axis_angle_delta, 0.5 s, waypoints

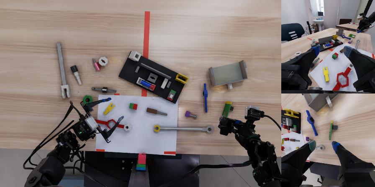R 223 -289 66, 44 28 -85, -16 -91 -38, 47. L 244 106 109, 61 -79 -1, -79 -61 -2, 68. Camera 222 20 1209, 7 0 -100, 4 -100 0

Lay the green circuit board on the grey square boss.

right position: -0.8 -2.0 -0.1; rotation: 0.04 0.41 -0.91 4.6; gripper: 4.8
left position: 0.0 0.0 0.0; rotation: 0.48 -0.61 -0.64 0.1; gripper: 7.0
